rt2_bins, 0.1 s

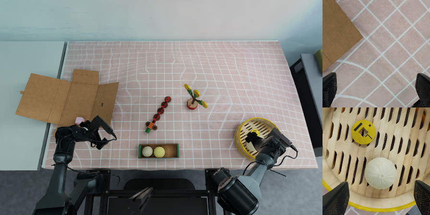R 153 -469 107, 18 -21 -96, -74 -67 1, 73. L 197 268 136, 18 -18 -97, -70 -71 0, 89. Camera 6 -21 1016, 35 0 -94, 0 -100 0

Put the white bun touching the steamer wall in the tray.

0 128 128 128 128 128 128 64 128 128 128 128 128 128 23
